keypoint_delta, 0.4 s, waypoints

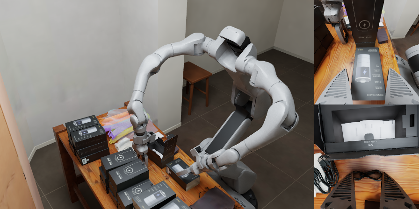R -93 1339 1329, 0 100 -1, 60 0 -80, 81. L 162 1257 1209, -40 75 53, 80 0 59, 113. Base. Head 0 49. Camera 1353, 0 56 83, 100 0 0

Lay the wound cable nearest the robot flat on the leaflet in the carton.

R500496501502500497498501505 L500500500504500503497500498 B500500500
